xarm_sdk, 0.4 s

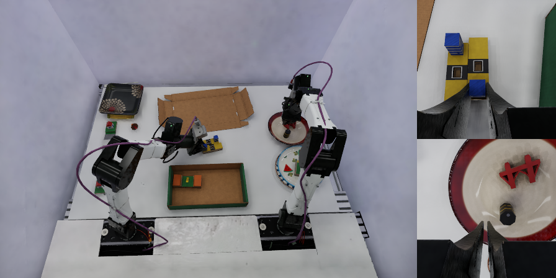R 431 -362 109, 38 -3 -92, -26 -96 -7, 4. L 345 1 47, 20 -89 -42, -97 -22 1, 18. Camera -158 4 953, 51 -2 -86, -3 -100 1
right.set_servo_cartesian([431.1, -361.6, 108.9, -175.4, -22.1, -16.7])
right.set_gripper_position(34)
left.set_servo_cartesian([344.9, 1.2, 47.5, 179.0, -65.1, -76.2])
left.set_gripper_position(165)

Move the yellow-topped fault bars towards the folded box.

right.set_servo_cartesian([414.2, -385.4, 104.0, -179.8, -19.5, -18.1])
right.set_gripper_position(37)
left.set_servo_cartesian([350.6, 7.8, 44.9, 179.5, -65.1, -75.2])
left.set_gripper_position(0)
